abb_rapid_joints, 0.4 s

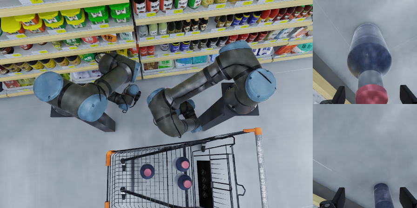R joints 23 -215 -83 37 71 -116, 83 -47 -1196, 21 24 -95, -74 67 0, 78. L joints -114 -226 -60 16 112 87, 242 246 -1300, 13 32 -94, -93 37 0, 79. Camera -261 6 474, 23 -1 -97, -1 -100 1
T_ROB_R: MoveAbsJ [23.2,-215.4,-83.5,36.8,71.3,-116.0], vmax, fine, tool0;
T_ROB_R: g_MoveTo 78.5;
T_ROB_L: MoveAbsJ [-114.5,-226.0,-60.2,16.1,111.5,87.3], vmax, fine, tool0;
T_ROB_L: g_MoveTo 78.9;

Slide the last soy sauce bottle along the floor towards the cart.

T_ROB_R: g_MoveTo 78.0;
T_ROB_L: MoveAbsJ [-114.5,-226.7,-59.1,15.5,111.6,87.3], vmax, fine, tool0;
T_ROB_L: g_MoveTo 74.2;
